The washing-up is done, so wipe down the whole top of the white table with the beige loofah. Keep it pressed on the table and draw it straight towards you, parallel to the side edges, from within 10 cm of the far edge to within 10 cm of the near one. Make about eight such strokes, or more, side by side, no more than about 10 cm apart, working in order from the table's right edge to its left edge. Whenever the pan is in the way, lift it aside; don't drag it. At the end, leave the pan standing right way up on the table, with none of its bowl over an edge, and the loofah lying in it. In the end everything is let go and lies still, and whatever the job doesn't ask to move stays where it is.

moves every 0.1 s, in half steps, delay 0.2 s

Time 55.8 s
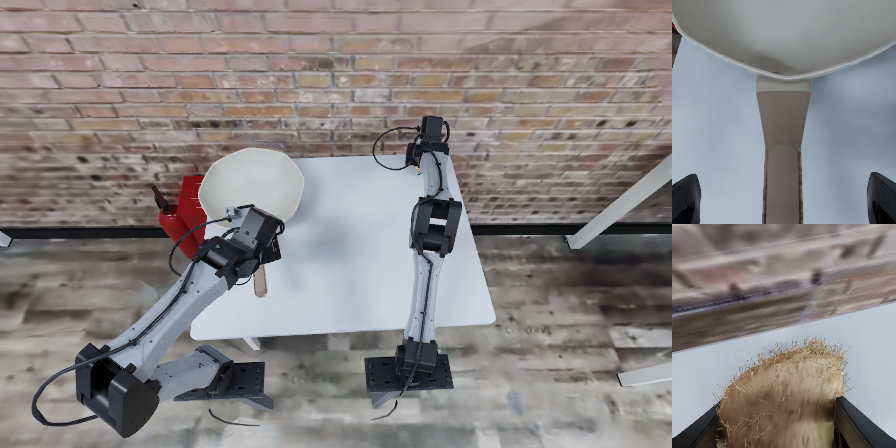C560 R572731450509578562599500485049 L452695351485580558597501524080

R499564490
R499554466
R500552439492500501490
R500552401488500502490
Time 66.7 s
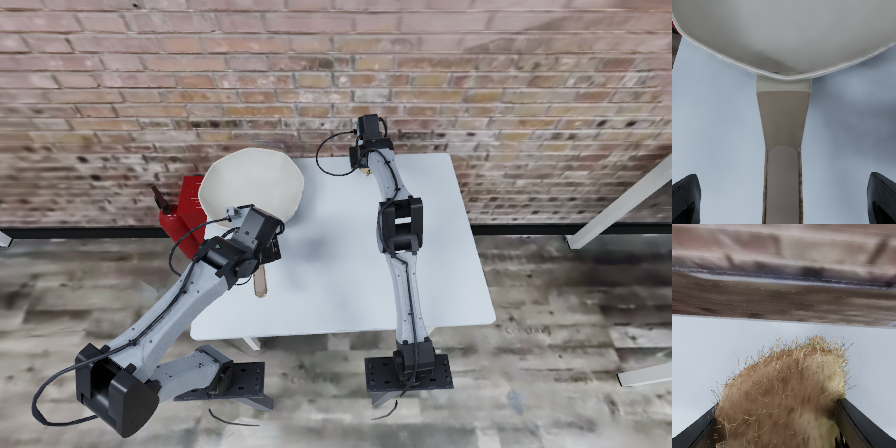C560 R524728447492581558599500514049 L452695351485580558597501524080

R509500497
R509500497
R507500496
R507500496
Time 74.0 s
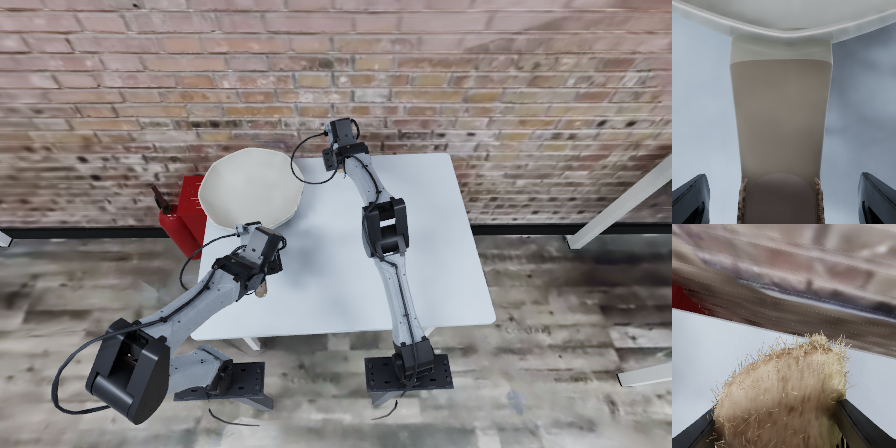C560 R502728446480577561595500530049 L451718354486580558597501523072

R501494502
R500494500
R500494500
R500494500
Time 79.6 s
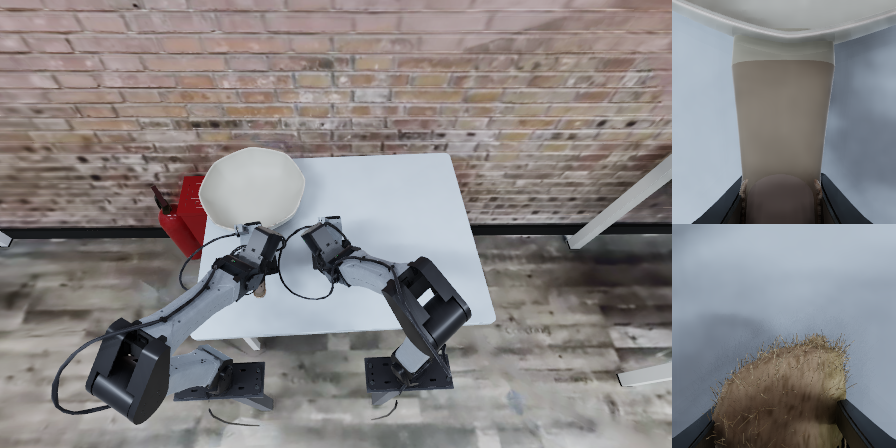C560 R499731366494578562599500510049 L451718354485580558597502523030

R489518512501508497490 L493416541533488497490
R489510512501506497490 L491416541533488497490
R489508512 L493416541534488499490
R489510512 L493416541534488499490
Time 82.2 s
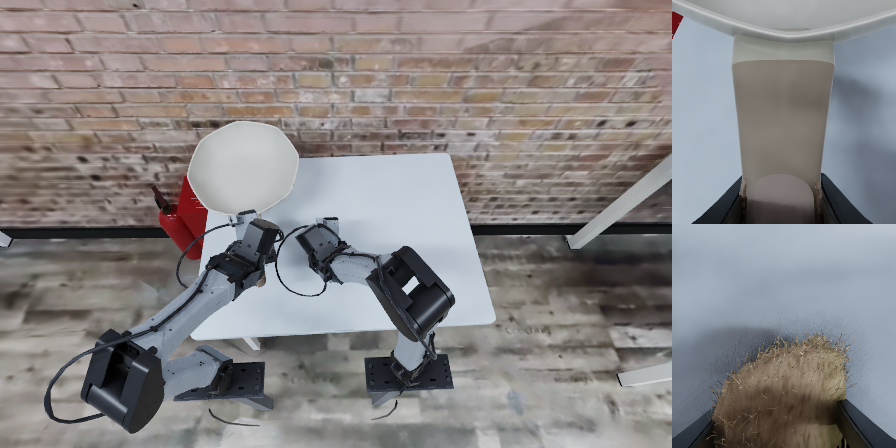C560 R498734368498578562600499505049 L450708359483571568596497527030

hold
hold
hold
R498500501500500500539
R498500501500500500539
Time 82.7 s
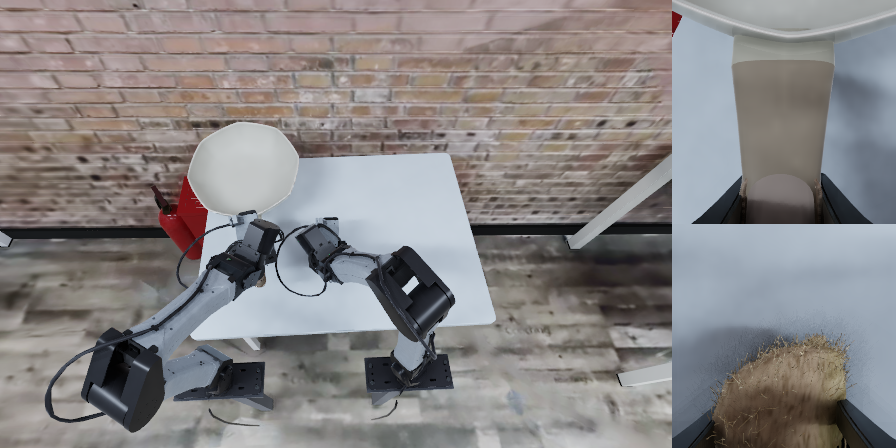C560 R498734368498578562600499505049 L450708359483571568596498527030

R500500500500500500524
hold
hold
hold
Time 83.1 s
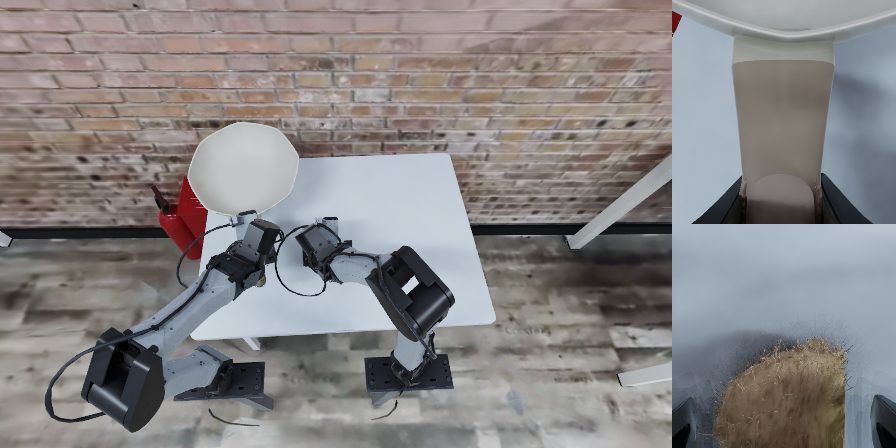C560 R497734368498578562600499505087 L450708359483571568596498527030

R503474495
R503446491
R503394484
R499346485507502508500
R542344494510510511500
R590370499508516510500
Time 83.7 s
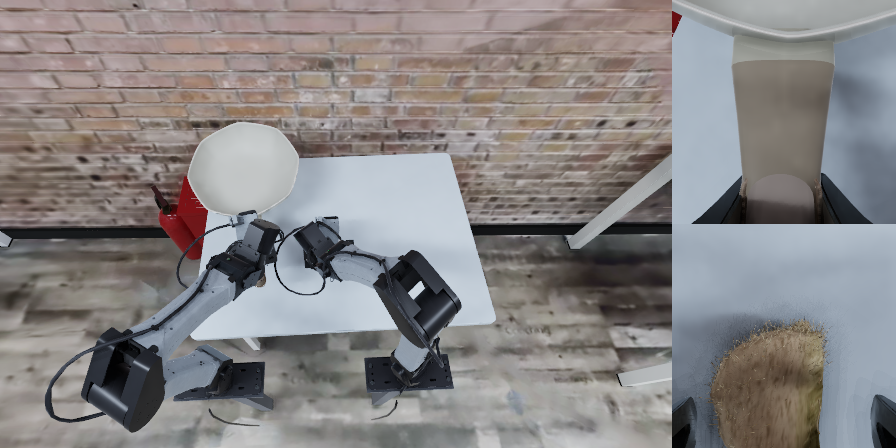C560 R499727365501581558600495506087 L450708359483571568596498527030

R639412500502522506500 L518484496498506501490
R657434504497522505500 L535468490498510501490
R658446499495520504500 L569442485498520501490
R657456491492516503500 L599408494505526496490
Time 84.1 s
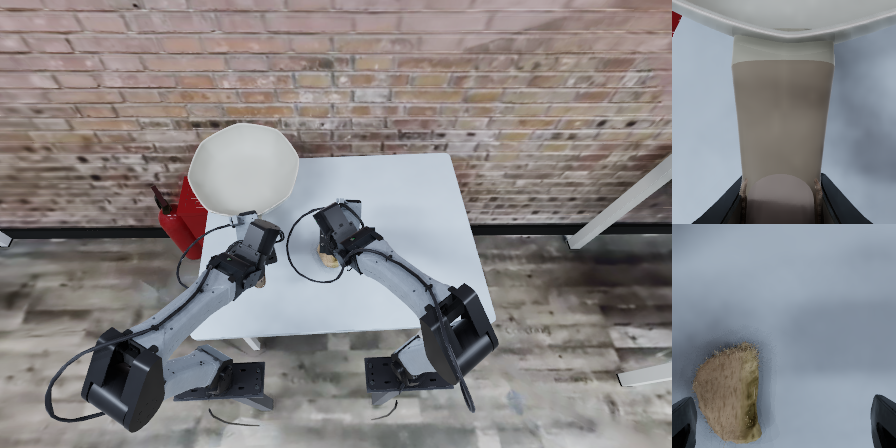C560 R514707365504579561600499495087 L450709358482573566597500526030

R652454489492514503500 L632390502511532490490
R649446492495512504500 L648392501513534489490
R645438493497510505500 L650420489509536490490
R642438490497510503500 L647452480503536495490
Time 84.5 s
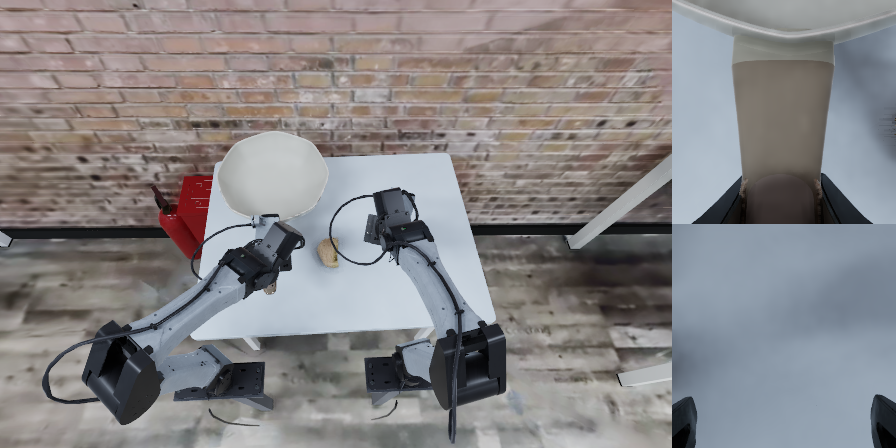C560 R543701365513582555597500477087 L465703353492577564600504509030

R640438489497508503500 L641470474499536498490
R638440491495510504500 L642474471497536499490
R640446491493510504500 L648468469497538497490
R640446489493512504500 L653460472498540494490
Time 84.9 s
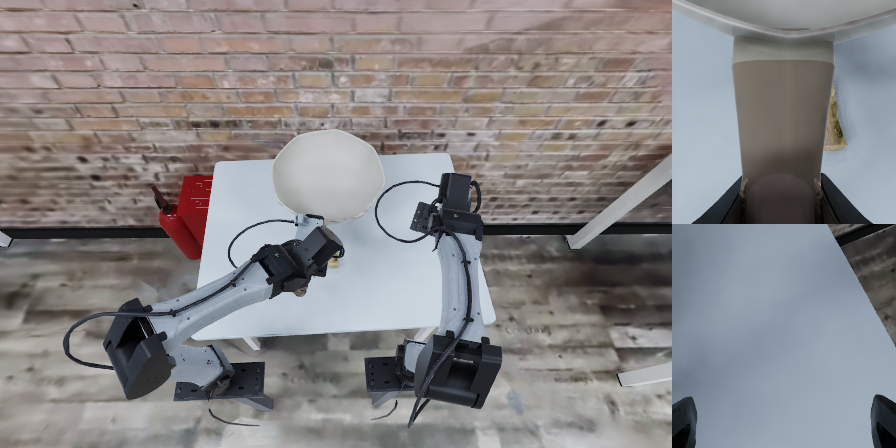C560 R570690364520584551592501462087 L489699349507577563599504485030

R632448489495510504500 L649458473500540494490
R624450492497510503500 L645460472500540494490
R595462493497506503500 L611486477500530494490
R570470493499504503500 L583512483500524494490
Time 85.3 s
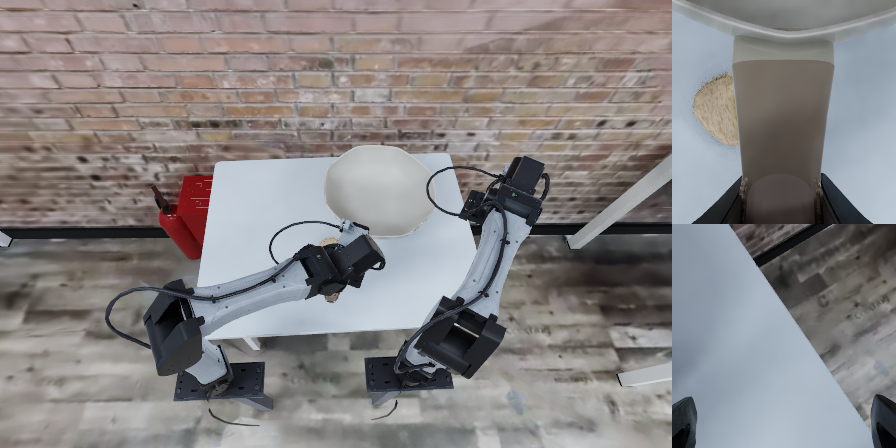C560 R596681362526586544586500450087 L513699344519580557593504464030

R534484495 L546530491501512496490
R513492496 L523540499503506495490
R498500494 L506542498
R497500492 L497546497
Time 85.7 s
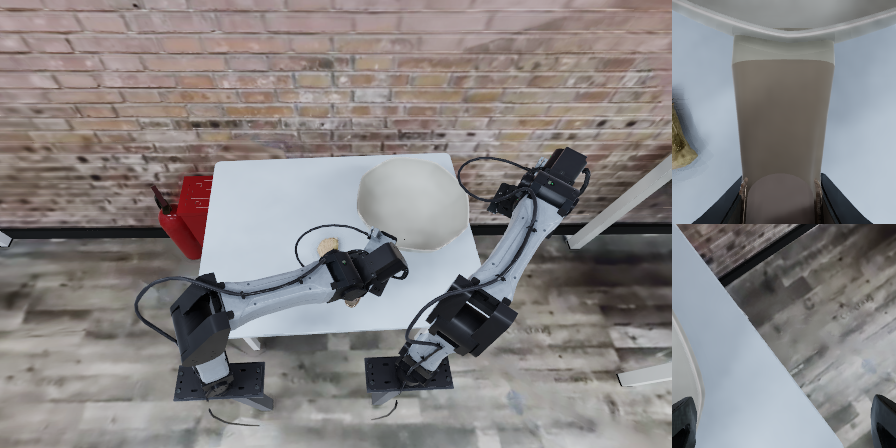C560 R608676362528587542584499446087 L526704341527580553588502452030

R497500492 L494548496
R501500496 L499546498
L499540498
L501536497
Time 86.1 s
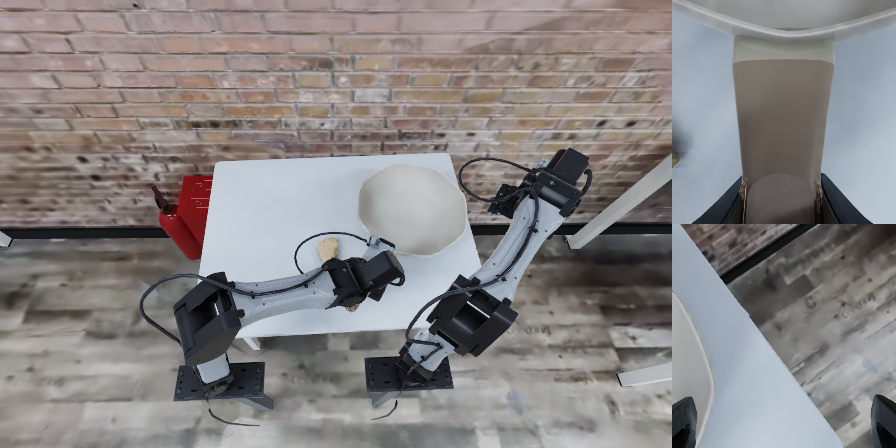C560 R608676361526587542585500447087 L526713341528580553588501452030

L501520497
L501508497
hold
hold
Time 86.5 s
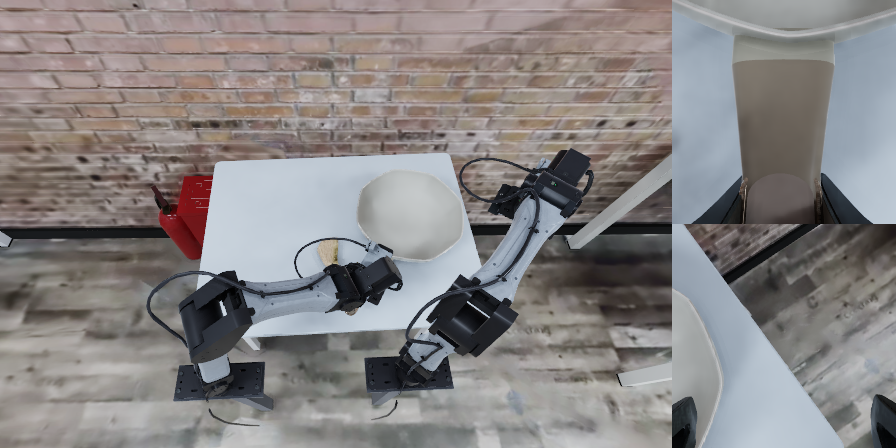C560 R608676361526587542585501447087 L526718341528580553588502452030

L501498497500500500540
L501500497500500500540
L492516484492504507540
L492540469482510508519
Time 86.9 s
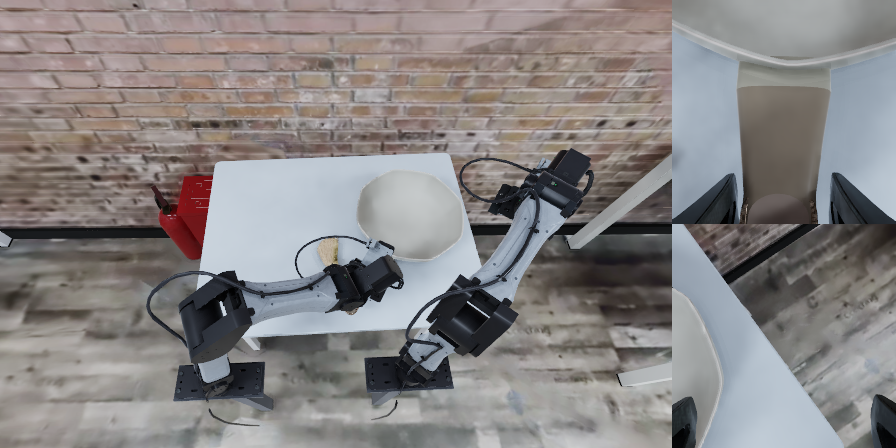C560 R608676361526587542585501447087 L527714344529575559589501455057

L495544466480512509510
L500540468480512504500
L503536472482510504500
L502534476486508503500
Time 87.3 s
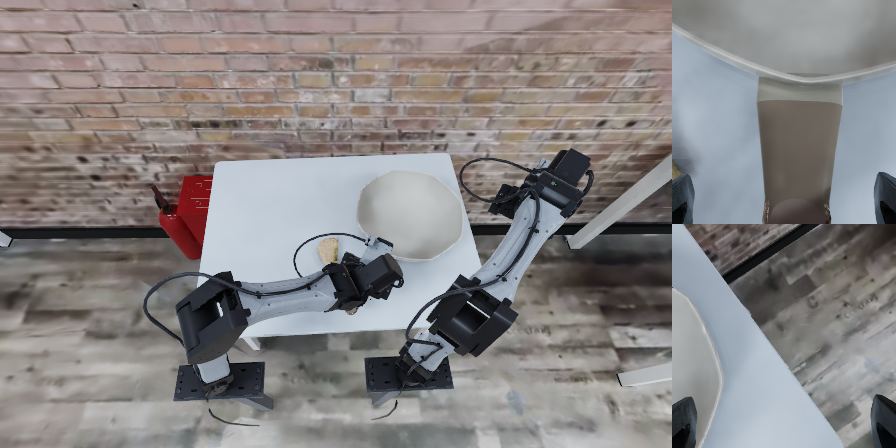C560 R608676361526587542585501447087 L526713344527575561590503456087

L502530480488506502500
L499498485492504503500
L499466492
L503412497
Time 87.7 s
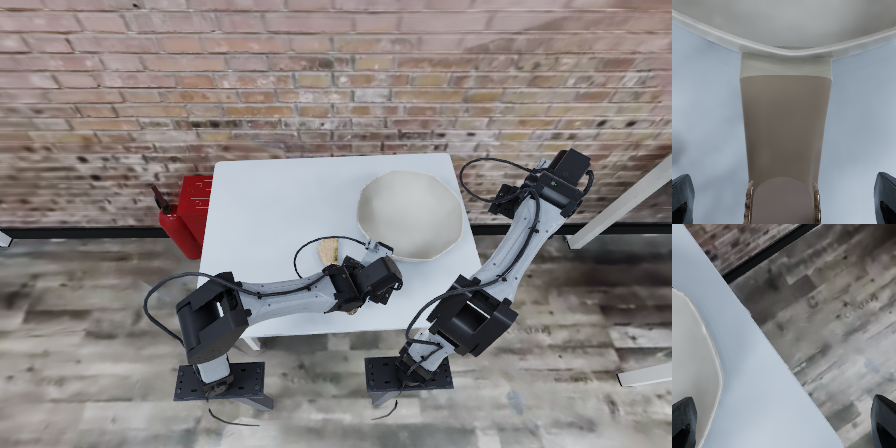C560 R608676361526587542585501447087 L526716341528578555588502453087

L516358503505500490500
L489354525509482482500
L453374543512462479500
L412428564512442485500
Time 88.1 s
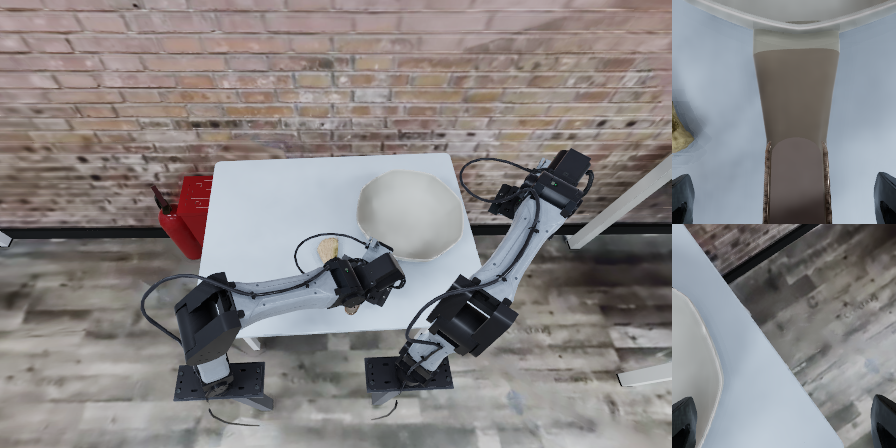C560 R608676361526587542585501447087 L523710339522583551587506452087

L385464583511426490500
L377486586512424492500
L374502576513426494500
L408514554511446494500
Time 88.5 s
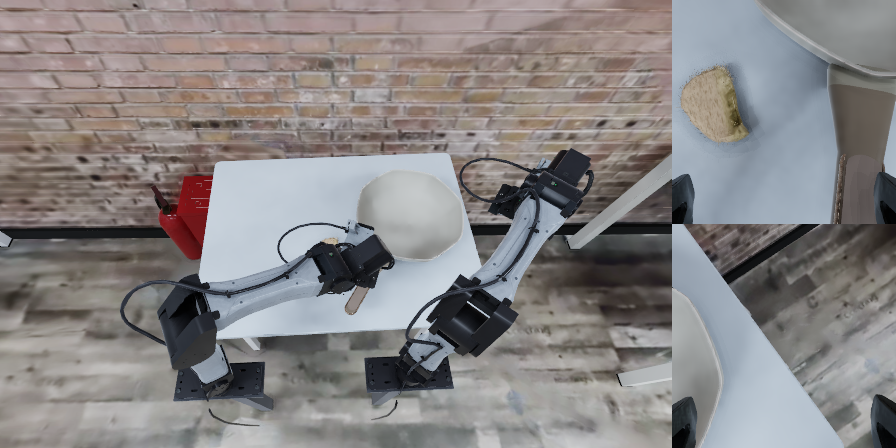C560 R608676361526587542585501447087 L510702346512582556597503475087

L440520535511464496500
L470506523511480496500
L481492519511486496500
L484482520511488496500
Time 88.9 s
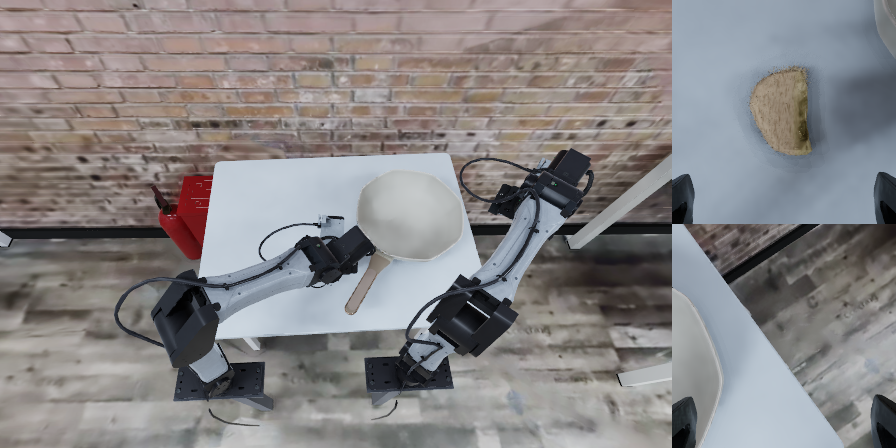C560 R608676361526587542585501447087 L498708352498582557600503498087

L485482518512490498500
L485482518510490499500
L485480518510492499500
L488482515509494497500
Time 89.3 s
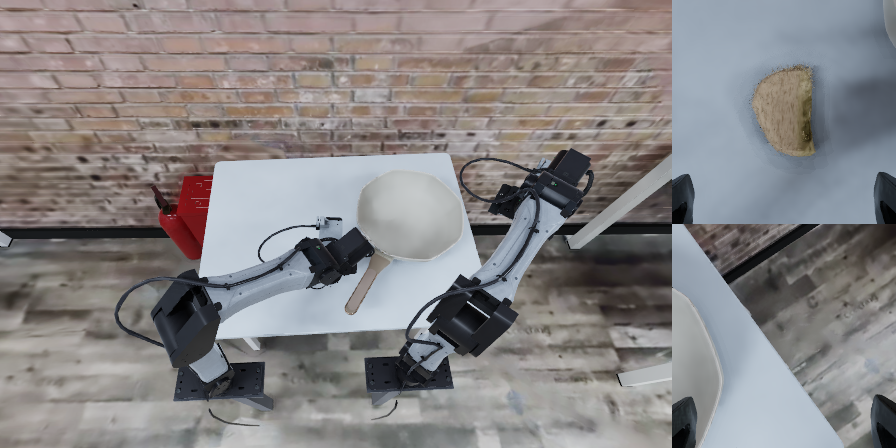C560 R608676361526587542585501447087 L497708352497581558600503501087

L493484511508496497500
L495492504
hold
hold
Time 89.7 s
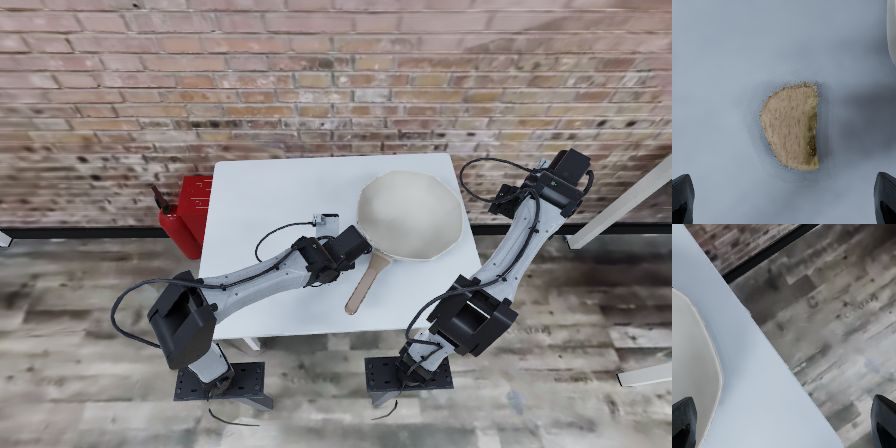C560 R608676361526587542585501447087 L496706354497579561600501504087

hold
hold
L502528512
L505554526498504501500
L503594541497506503500
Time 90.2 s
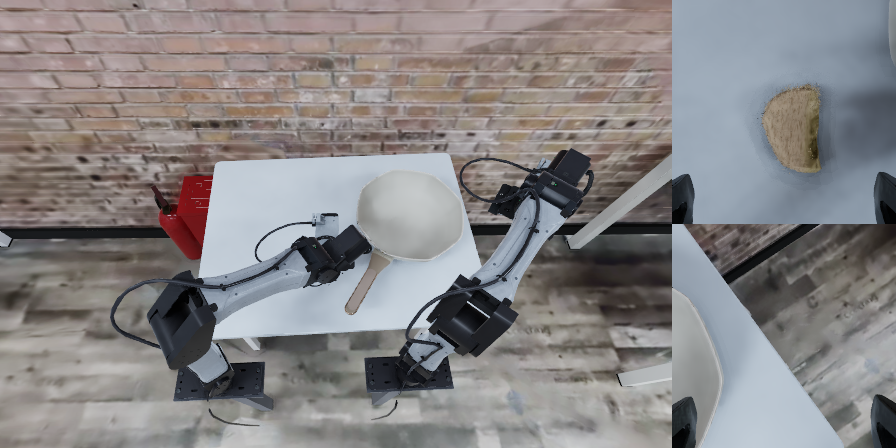C560 R608676361526587542585501447087 L496706354497578562600501504087

L503628547492510509500
L501634540487512513500
L501618529485514513500
L506592525488512508500
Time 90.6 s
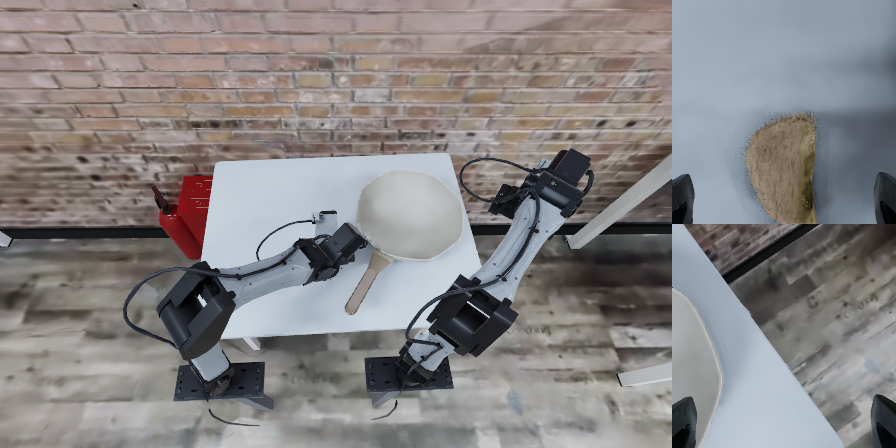C560 R608676361526587542585501447087 L496717364499575566600497506087

L506582523490512508500
L504564511489510506500
L503546497487510506500
L506532492491508505500
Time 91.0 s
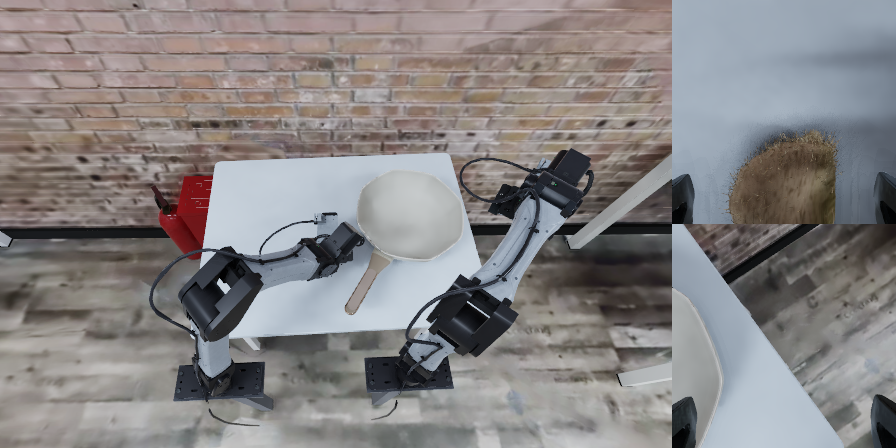C560 R608676361526587542585501447087 L496728370498576565600499504087

L508526491491508503500
L508526491491506503500
L508526491492506503500
L506522494492506503500
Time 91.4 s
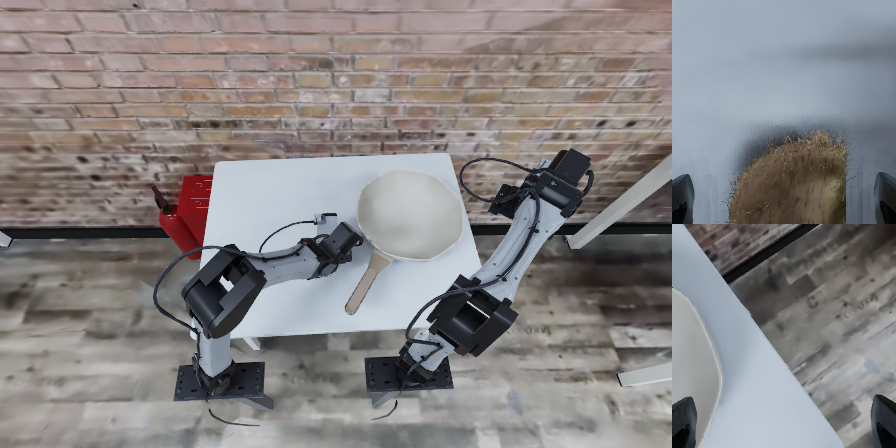C560 R608676361526587542585501447087 L496730370498577564600500503087

L505512496496504501500
L506506498
hold
hold
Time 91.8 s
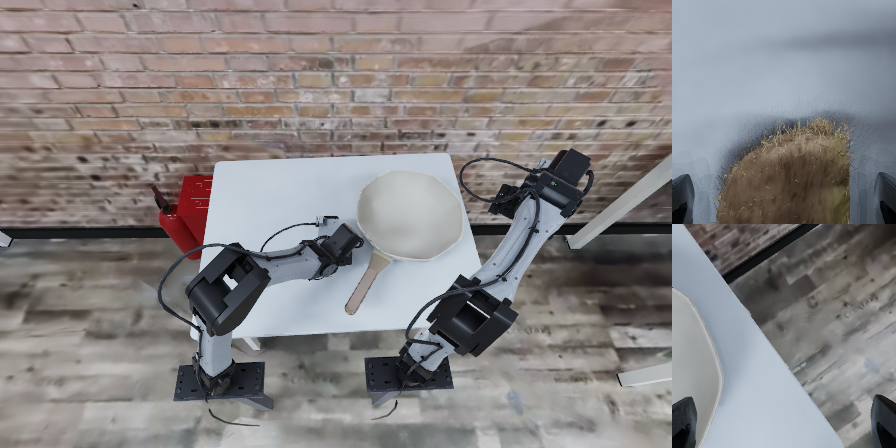C560 R608676361526587542585501447087 L496733369498579561600501501087

hold
hold
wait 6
L501496502500500500460
L501498502500500500460
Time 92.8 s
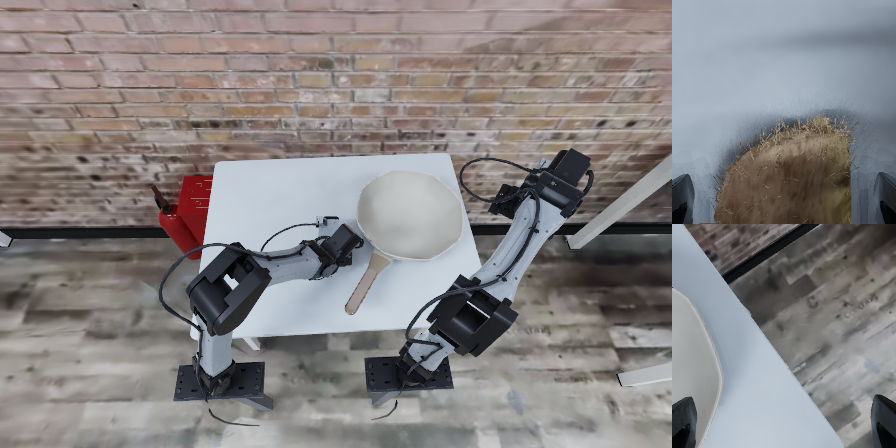C560 R608676361526587542585501447087 L496734369498579561600501501087

L501496502500500500468
L501496502500500500485
L501496502500500500486
L503496501500500500486
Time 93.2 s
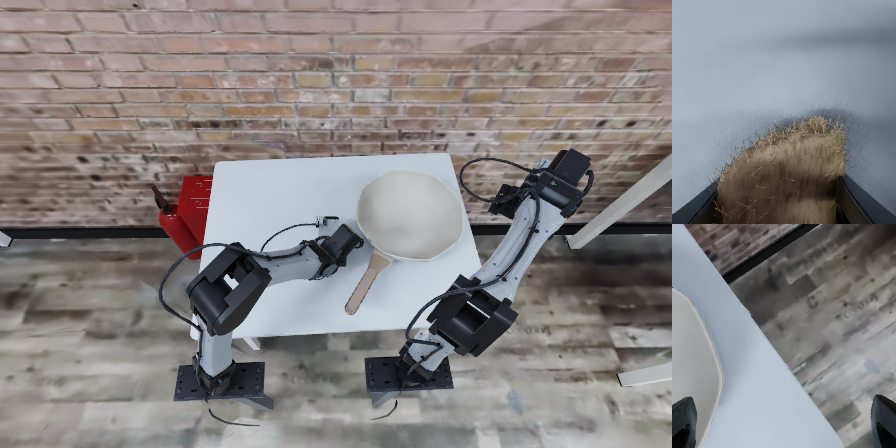C560 R608676361526587542585501447087 L496734369498579561600501501049

L503498501500500500486
L493468504
L484438508
L473414551506508498490
L467392598514516491490
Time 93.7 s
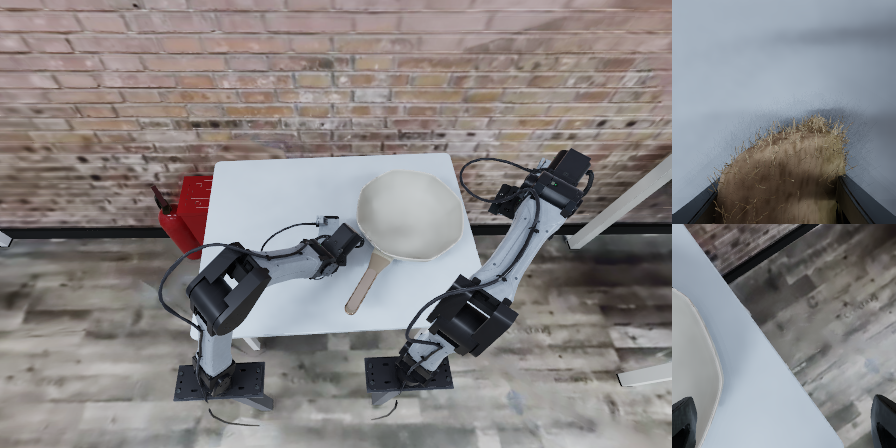C560 R608676361526587542585501447087 L496733369496581559600504501049

L460416638516528490490
L463452654515540495490
L473486657512548498490
L478520653506550504490
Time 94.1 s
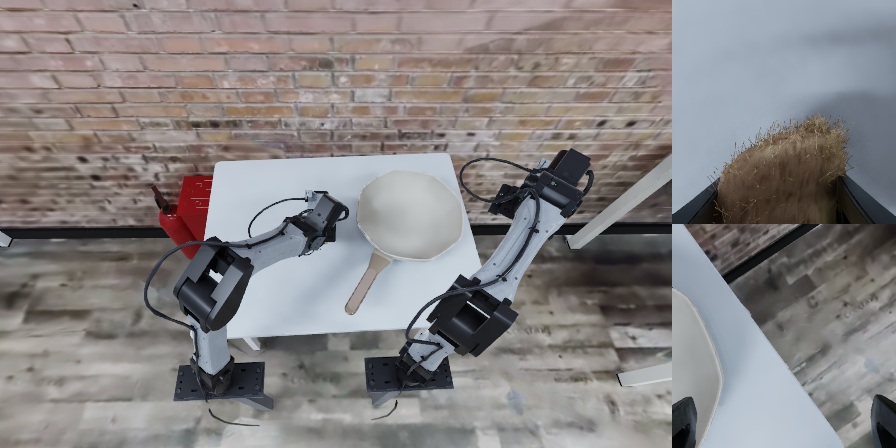C560 R608676361526587542585501447087 L488721386502577564600500498049

L485528651503548503490
L494518656504544501490
L502510657506534498490
L506514656504526499490
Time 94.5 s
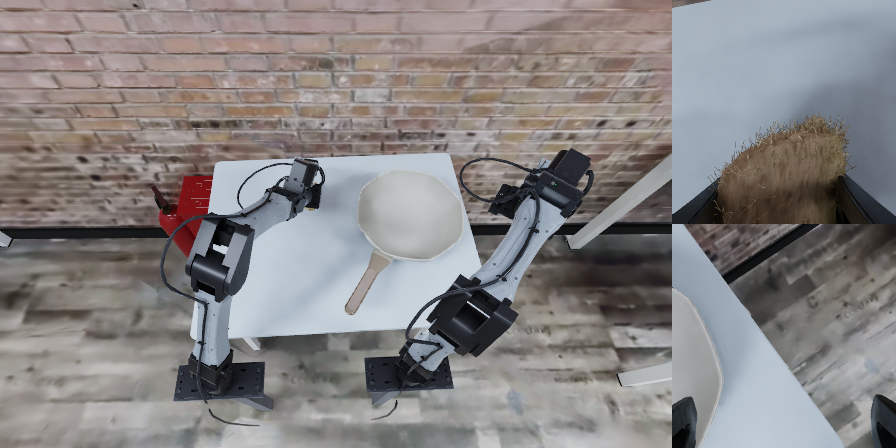C560 R608676361526587542585501447087 L481723415512574566598501481049

L509516628504518499490
L508514605503514497490
L507504559501510497490
L508494529505508496490
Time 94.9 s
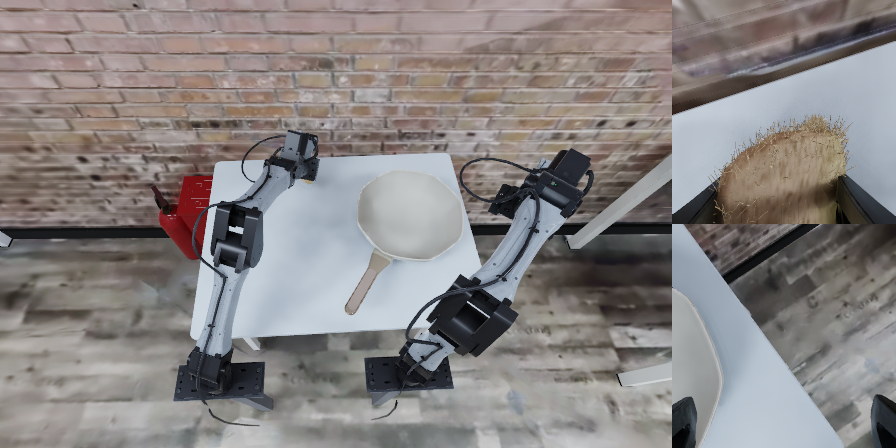C560 R608676361526587542585501447087 L480726440518574565596502472049

L507492508503506497490
L506490504503504497490
L505492503
L504498501
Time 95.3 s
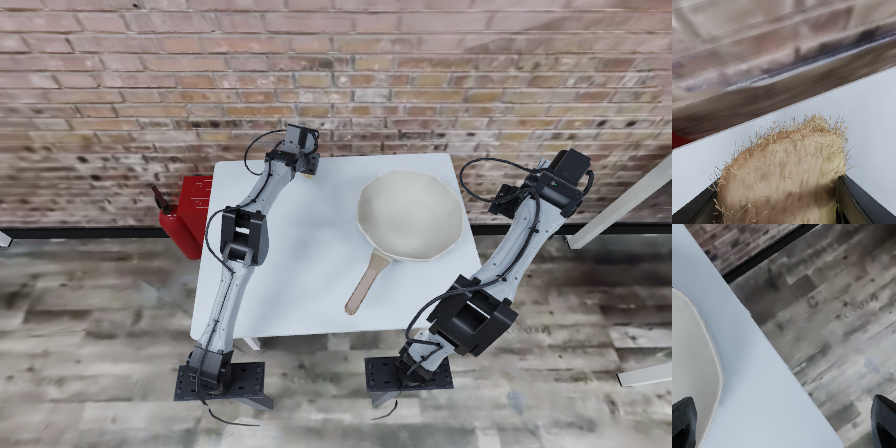C560 R608676361526587542585501447087 L481727446519573565595502470049

hold
hold
hold
hold
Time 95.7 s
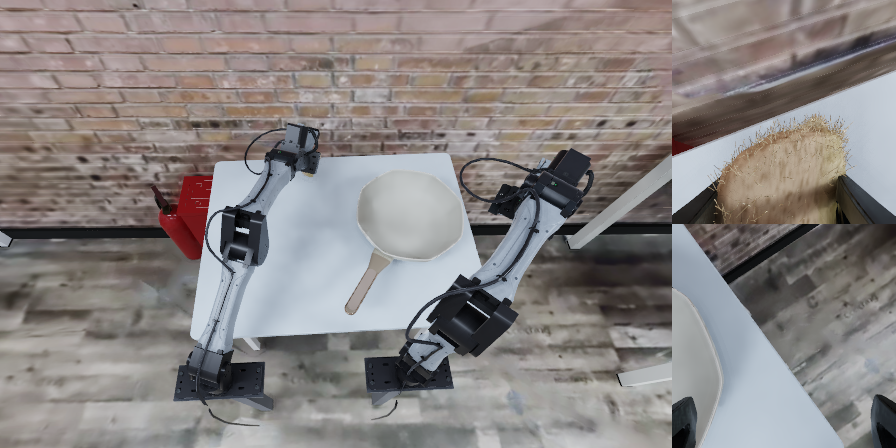C560 R608676361526587542585501447087 L482726446521572566595501469049

L497504497
hold
L498494501
L497490503
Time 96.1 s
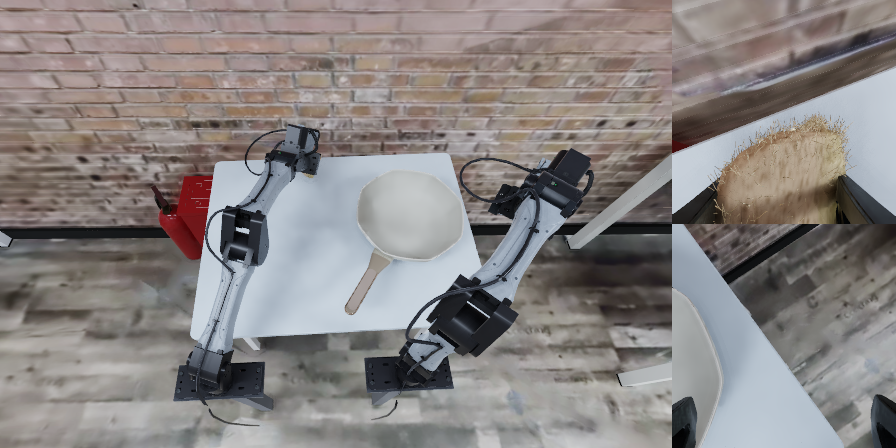C560 R608676361526587542585501447087 L482727446521573565595501469049

L499490503
L499508503
L501528502
L499550498
L498558494
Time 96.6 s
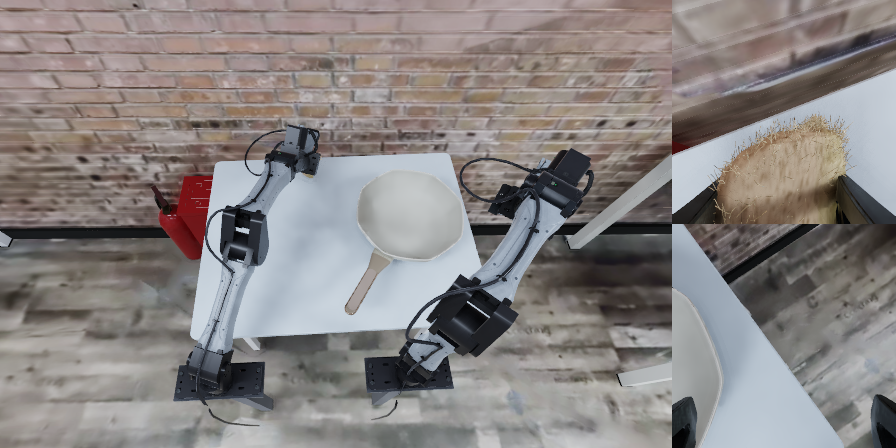C560 R608676361526587542585501447087 L482728446521572566595501469049

L498552494
L498554494
L498560463492500503490
L497564435489500504490
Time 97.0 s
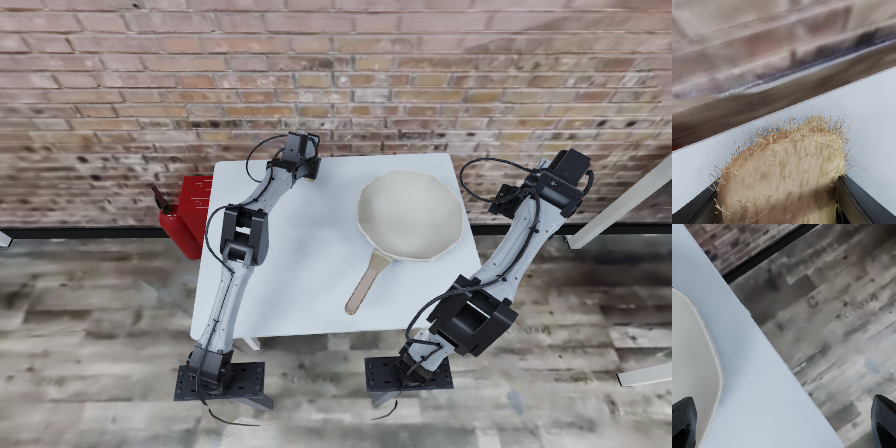C560 R608676361526587542585501447087 L482733447522570568595501469049

L499566397485500505490
L500566375481500506490
L506566348479498507490
L515564332479498507490
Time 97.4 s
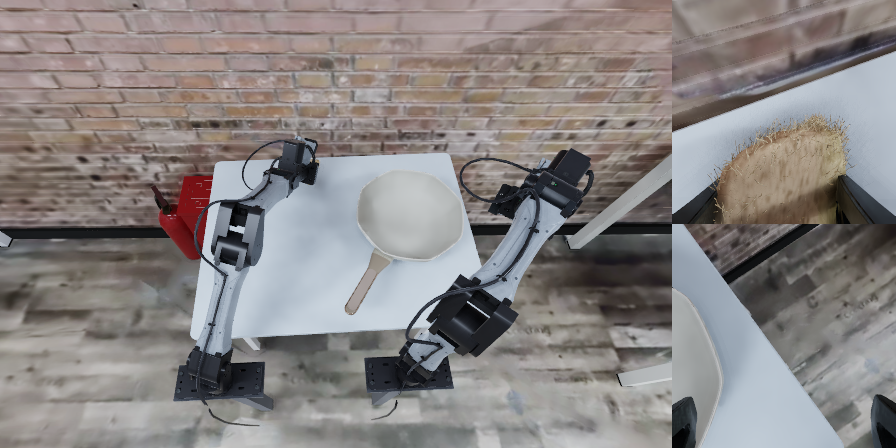C560 R608676361526587542585501447087 L480732441523566572595501468049

L518564317479498507490
L516562311481498506490
L513558308481498506490
L509558309481498506490
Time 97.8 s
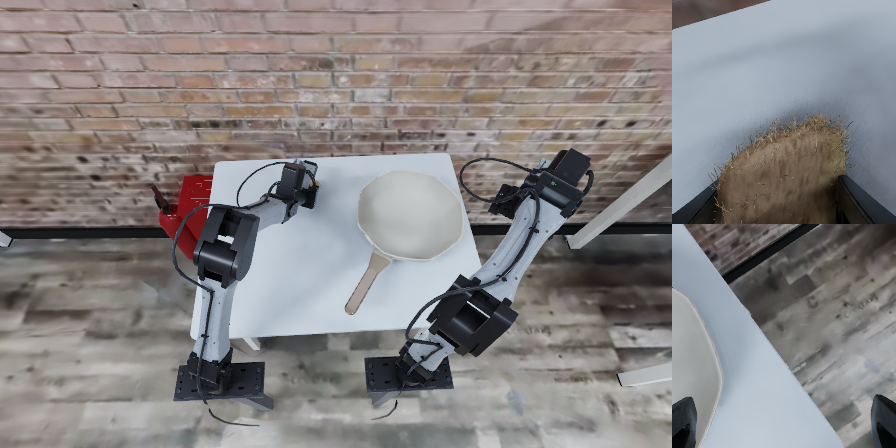C560 R608676361526587542585501447087 L482732418523566571595501468049

L506556310481496506490
L504554311483496506490
L501552310484496508490
L499552310484494508490
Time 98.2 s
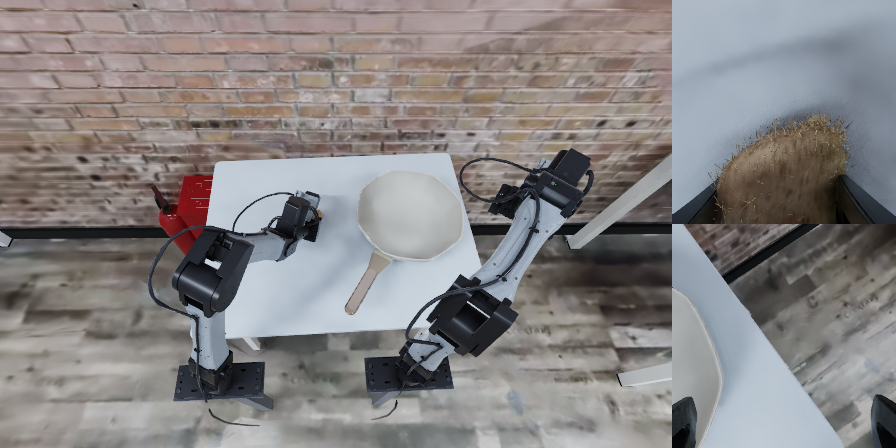C560 R608676361526587542585501447087 L484733390524567571594500467049

L496552312484494508490
L490550313485492507490
L486548315486492509490
L483546318488492508490
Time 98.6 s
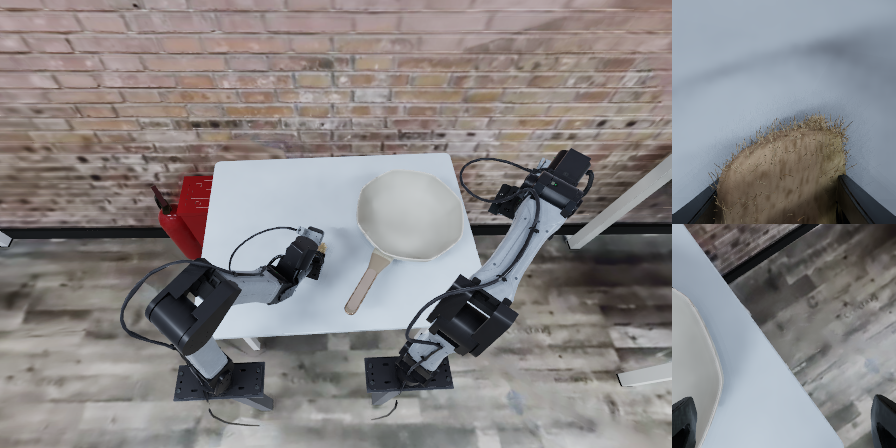C560 R608676361526587542585501447087 L488733362526567570594500466049

L477544339488490508490
L472544360488488508490
L467500410490488508490
L466458450490488508490
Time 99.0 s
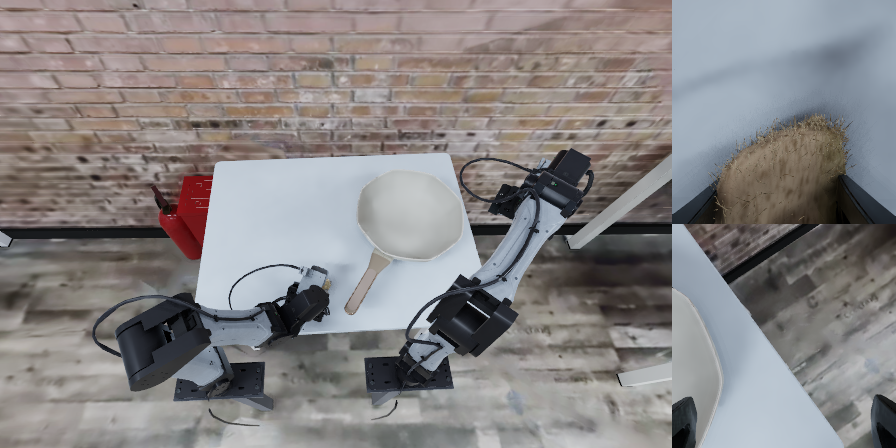C560 R608676361526587542585501447087 L491733336527567569593499464049

L471434520495490504490
L493414580502492493490
L487432631502494493490
L472464649497500503490
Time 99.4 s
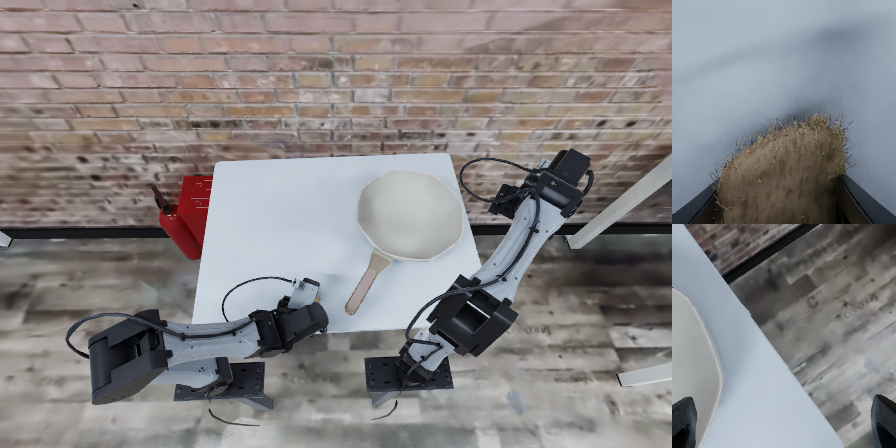C560 R608676361526587542585501447087 L484729330519573565595502469049

L466488657494506506490
L468498656492510507490
L471496658493512504490
L474494661495510504490
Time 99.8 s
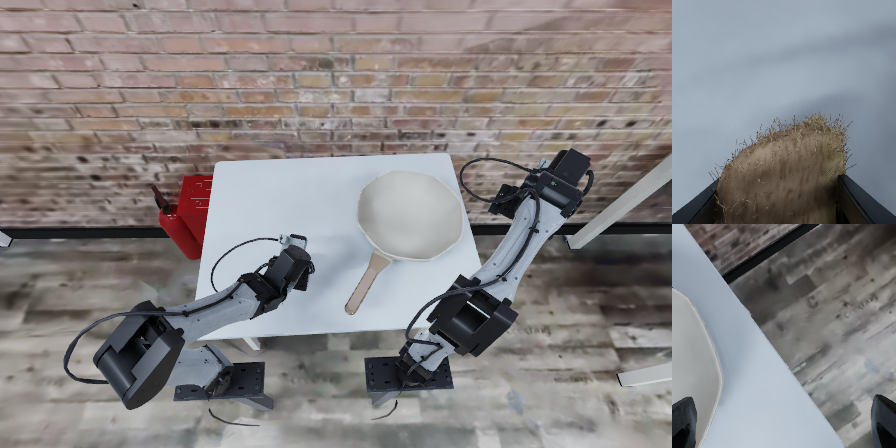C560 R608676361526587542585501447087 L476723355514574566598500480049

L473494665494508502490
L470494668494506502490
L468498667494504502490
L468500669496504501490
